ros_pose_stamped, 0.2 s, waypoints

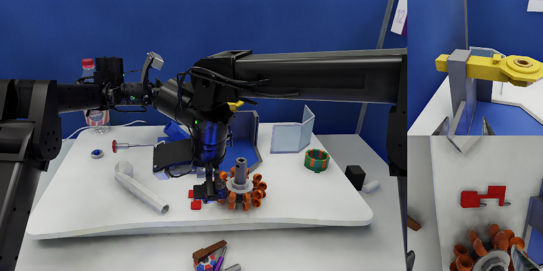R 293 -9 87, 31 3 -95, 95 -1 31, 78. L 564 33 166, 20 -98 -8, -98 -20 1, 28. Camera -209 29 465, 88 -6 -48, -7 -100 0
right_pose: {position: {x: 0.2925, y: -0.0090, z: 0.0874}, orientation: {x: 0.700, y: 0.697, z: 0.124, w: 0.099}}
right_gripper: {position: 0.0784}
left_pose: {position: {x: 0.5636, y: 0.0326, z: 0.1664}, orientation: {x: 0.572, y: -0.464, z: 0.522, w: 0.430}}
left_gripper: {position: 0.0283}

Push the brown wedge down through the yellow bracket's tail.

right_pose: {position: {x: 0.2315, y: 0.0048, z: 0.0567}, orientation: {x: 0.535, y: 0.841, z: 0.010, w: 0.076}}
right_gripper: {position: 0.0796}
left_pose: {position: {x: 0.5637, y: 0.0325, z: 0.1657}, orientation: {x: 0.573, y: -0.465, z: 0.523, w: 0.427}}
left_gripper: {position: 0.0286}
